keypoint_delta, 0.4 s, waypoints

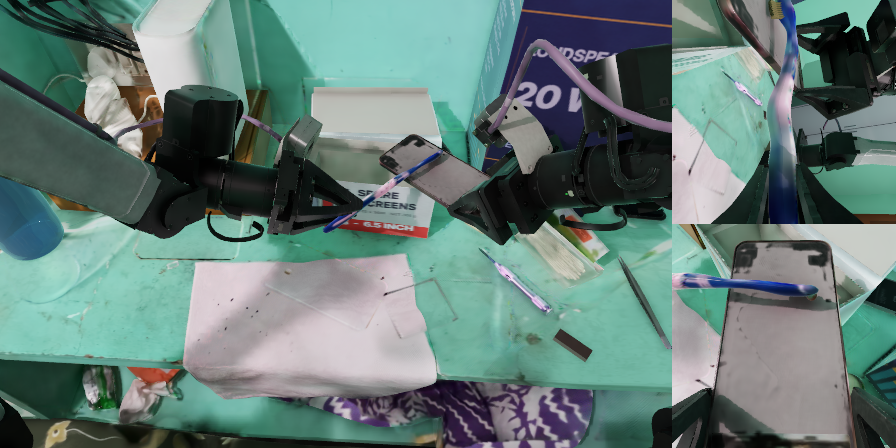R 169 391 374, -53 68 51, 69 0 72, 77. L 13 391 349, 97 24 -2, 22 -92 -32, 15. Camera 532, 0 77 64, 100 0 0

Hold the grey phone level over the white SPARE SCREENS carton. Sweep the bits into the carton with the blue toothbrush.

R497501497527502525469503468 L513495497495515495502488486
